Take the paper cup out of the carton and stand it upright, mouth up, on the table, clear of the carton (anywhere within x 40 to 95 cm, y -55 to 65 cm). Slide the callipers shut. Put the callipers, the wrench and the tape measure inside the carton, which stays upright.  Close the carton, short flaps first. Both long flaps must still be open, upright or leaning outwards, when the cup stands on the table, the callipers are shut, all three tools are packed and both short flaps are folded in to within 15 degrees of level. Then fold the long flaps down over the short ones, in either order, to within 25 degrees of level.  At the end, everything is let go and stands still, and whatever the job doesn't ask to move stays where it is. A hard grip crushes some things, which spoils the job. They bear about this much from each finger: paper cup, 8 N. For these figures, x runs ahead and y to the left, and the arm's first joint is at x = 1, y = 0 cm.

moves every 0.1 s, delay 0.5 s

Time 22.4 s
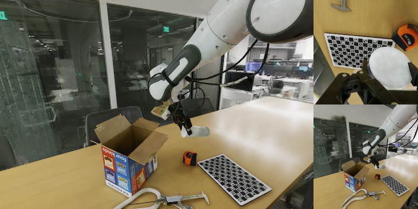C518 R539597420541591497465519592061e566484328

R529530494502504499500
R530531494502504498500
R534534494502505498500
R528528495502504499500
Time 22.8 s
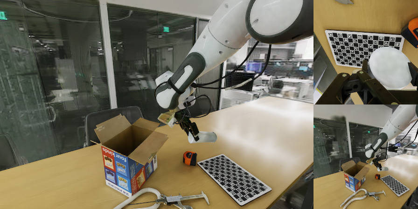C518 R547604418544590496469520593061e567484329

R529530494502504499500
R531530494502504499500
R534533494502504498500
R528528494502503499500
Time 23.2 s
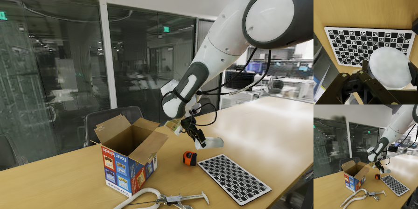C518 R556612417547588494472521594061e566486331

R529529494502504499500
R530531494502504498500
R534533494502504498500
R527528495502503499500
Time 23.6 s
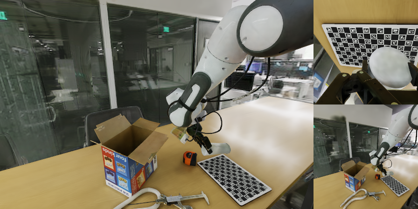C518 R564621416550586493476522595061e566489333

R524530495502503499500
R520530496502503500500
R518530496502503500500
R514524497502502500500
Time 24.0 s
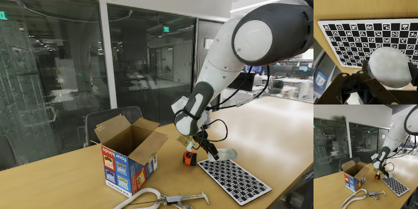C518 R573629415554584492480522595061e565493336

R510522499502502501500
R505519501502502501500
R502517502502501502500
R501516502502501502500
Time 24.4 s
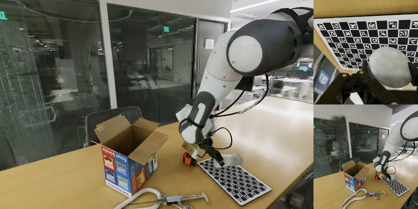C518 R579638414556583491482523596061e564498338

R501515502502501502500
R501514502502502502500
R501514502502502503500
R500514501502502503500
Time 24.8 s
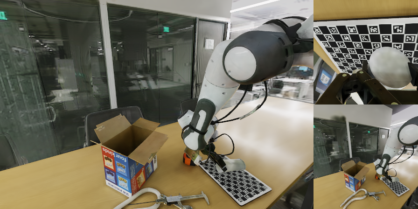C518 R581643413557582490483523596061e563501340

R500512501502502503500
R500509500502502503500
R499507500501502503500
R499505500501502503506
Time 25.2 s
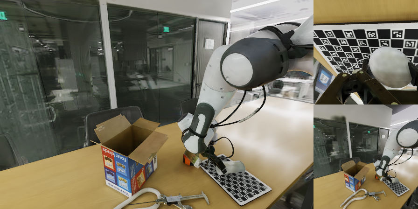C518 R582646413557582491483523596061e563504341

R499504500501502503506
R500504499501502503505
R500504499501502503500
R500503498
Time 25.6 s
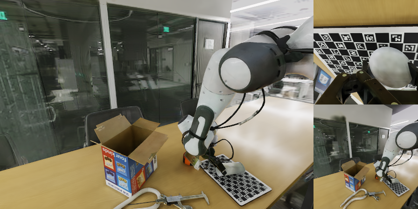C518 R582648413557582491483522596061e562505342

R499502497
R499501496
R499500496
R499499496
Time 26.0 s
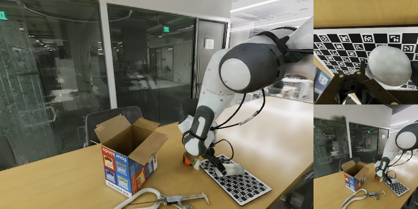C518 R582649414556582492483521596067e563506342

R500498497
R500498498
R499497498
R499497499
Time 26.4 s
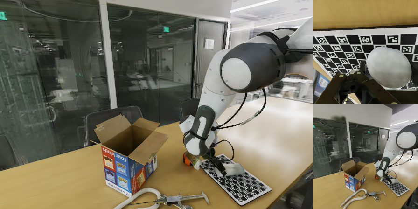C518 R582650414555583492484521597067e563506343

R500497499
R500497499
R500497499
R500498499
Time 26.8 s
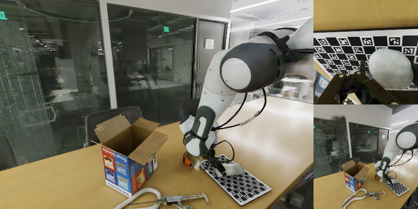C518 R582650414555583491484521597067e563506342

hold
hold
hold
hold
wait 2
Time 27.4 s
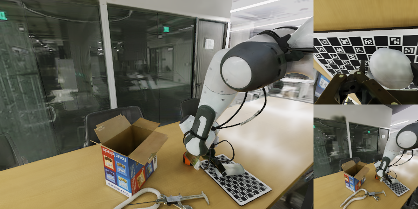C518 R581649413554583491484521597067e563505342

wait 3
R502501501501501507500
R503502502501502514500
R506501501501503520500
R509499500501504523500
R508498499501505526500
R506497498501505526500
